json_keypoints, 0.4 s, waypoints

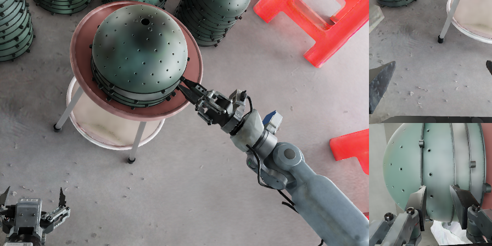R 479 -104 373, 67 74 -1, 0 -1 -100, 30. L 303 216 215, 80 -11 -59, -12 -99 2, 101. Camera 163 179 1028, 30 -36 -88, -15 -93 33
{"right": {"points": [398.9, -192.7, 373.6, 479.4, -103.5, 397.8, 479.3, -103.8, 348.0]}, "left": {"points": [207.0, 229.1, 285.7, 295.7, 155.7, 216.3, 310.9, 276.2, 214.4]}}

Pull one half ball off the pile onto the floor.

{"right": {"points": [398.3, -192.0, 369.7, 478.8, -102.9, 389.4, 478.7, -103.1, 348.7]}}
